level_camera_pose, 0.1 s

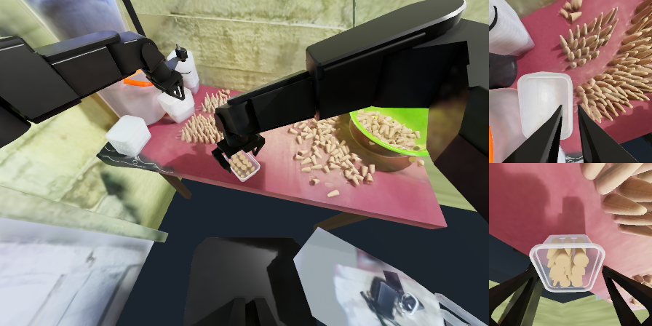R -8 423 257, 12 98 -15, 80 -1 60, 99. L -228 351 483, 17 95 24, 80 1 -60, 23. Base. Camera 465, 0 86 51, 100 0 0
R498606314512598485580499560099 L443588371517595524580501440023 B500500500

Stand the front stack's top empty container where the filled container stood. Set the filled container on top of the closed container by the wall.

R498606314512598484580500560098 L443588371517595524580501440024
